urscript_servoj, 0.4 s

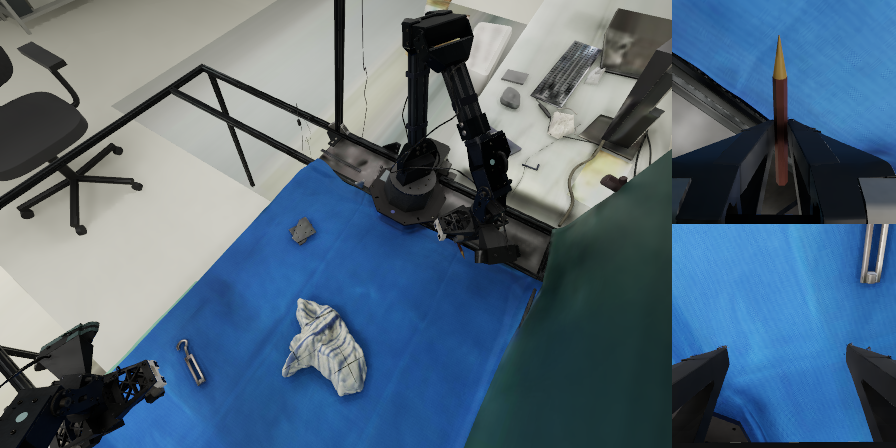R joints 40 -16 40 0 65 -33, -160 -277 132, -1 -1 -100, 29 96 -1, 65. L joints 62 -19 55 1 54 19, 178 381 81, -1 1 -100, -73 -68 0, 5. Camera 131 -87 761, -29 42 -86, 83 56 0
servoj([0.7016, -0.2712, 0.7066, 0.0008, 1.1299, -0.5826]) # right
rq_move(1) # right
servoj([1.0865, -0.3335, 0.9600, 0.0141, 0.9451, 0.3304]) # left
rq_move(235) # left

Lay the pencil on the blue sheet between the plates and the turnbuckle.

rq_move(0) # right
servoj([0.4752, -0.3138, 0.9412, 0.0106, 0.9419, 0.2578]) # left
rq_move(255) # left
